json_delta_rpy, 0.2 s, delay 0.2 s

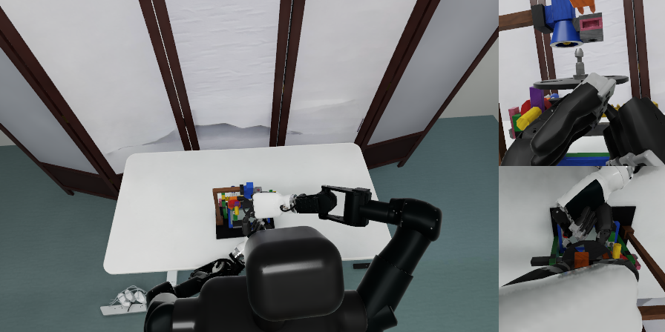R 347 -9 253, 26 9 -96, -5 100 8, 15, tips -18 143 184, -14 177 188, -25 143 149, -46 148 144, -68 151 138. L 404 10 170, 93 16 34, 21 -97 -12, 15, tips 45 121 189, 45 179 194, 49 130 149, 69 134 140, 89 138 129. Camera -104 41 1182, 57 -2 -82, -4 -100 -1

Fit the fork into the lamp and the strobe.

{"right": {"grip": 0.00}, "left": {"position": {"x": 5.0, "y": -1.8, "z": -1.4}, "rotation": {"roll": -0.1, "pitch": 0.1, "yaw": 0.1}, "grip": 0.00}}
